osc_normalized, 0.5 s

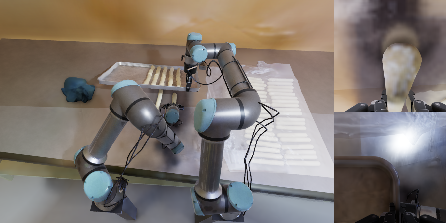R 593 -82 221, -31 1 -95, -95 3 31, 9. L 621 -8 18, 77 -3 -64, 3 100 0, 31. Camera -181 15 1080, 57 2 -82, 6 -100 2

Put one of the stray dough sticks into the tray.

[0.000, 0.000, 0.000, 0.000, 0.000, 0.000, 1.00, -0.055, 0.002, 0.065, 0.000, 0.000, 0.000, 0.29]
